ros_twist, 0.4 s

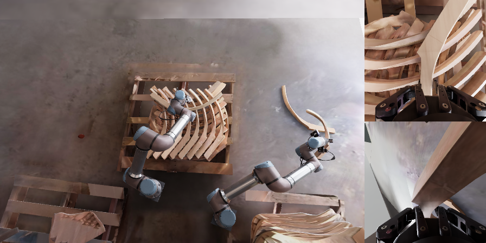R 843 -883 323, 46 -54 -70, -11 75 -65, 38. L 723 325 238, 0 0 -100, 97 23 0, 37. Camera -1 -15 2353, 28 13 -95, 35 -94 -3

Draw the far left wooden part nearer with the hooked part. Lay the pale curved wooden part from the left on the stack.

right_twist: {linear: {x: 0.004, y: 0.001, z: -0.119}, angular: {x: 0.05, y: -0.02, z: -0.01}}
right_gripper: {position: 0.000}
left_twist: {linear: {x: 0.001, y: -0.003, z: 0.037}, angular: {x: 0.00, y: 0.01, z: 0.00}}
left_gripper: {position: 0.065}
